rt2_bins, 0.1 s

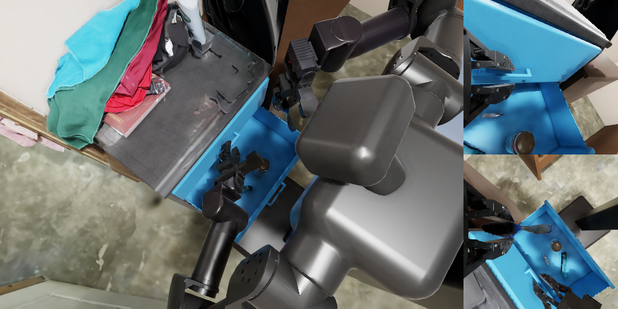R 243 -226 15, 0 0 -100, 61 79 0, 36. L 322 -37 -142, 44 -62 -65, -82 0 -57, 30. Camera 135 201 835, 16 -21 -96, -79 -61 0

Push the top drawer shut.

0 128 128 128 128 128 128 255 128 128 128 128 128 128 180
